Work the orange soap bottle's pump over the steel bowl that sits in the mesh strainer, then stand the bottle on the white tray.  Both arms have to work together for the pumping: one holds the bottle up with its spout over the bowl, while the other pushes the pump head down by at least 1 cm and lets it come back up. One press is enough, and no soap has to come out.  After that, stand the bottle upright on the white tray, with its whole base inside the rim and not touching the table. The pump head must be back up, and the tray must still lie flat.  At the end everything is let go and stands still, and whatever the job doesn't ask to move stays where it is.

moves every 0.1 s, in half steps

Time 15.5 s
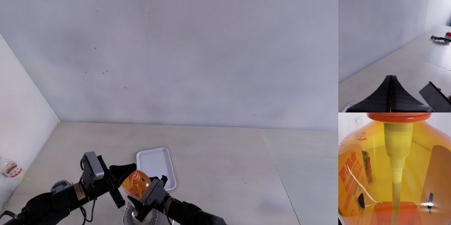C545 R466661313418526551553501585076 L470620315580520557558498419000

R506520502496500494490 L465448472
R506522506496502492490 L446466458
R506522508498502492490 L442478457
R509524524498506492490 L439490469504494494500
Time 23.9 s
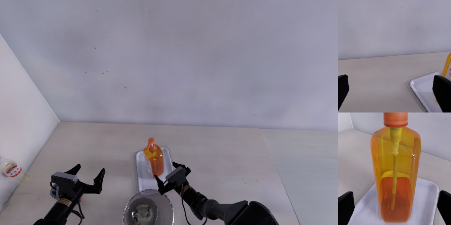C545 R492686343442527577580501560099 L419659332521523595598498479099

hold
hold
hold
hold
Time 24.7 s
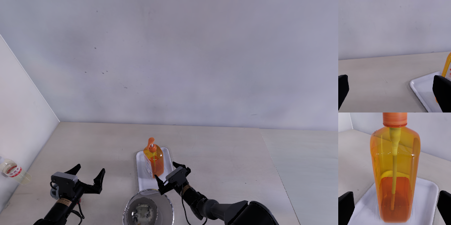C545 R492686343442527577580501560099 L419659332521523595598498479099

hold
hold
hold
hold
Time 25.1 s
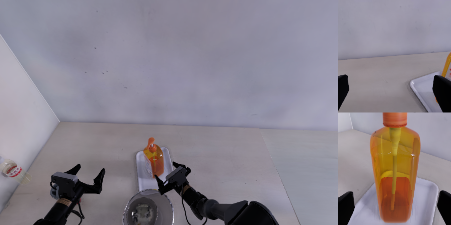C545 R492686343442527577580501560099 L419659332521523595598498479099

done
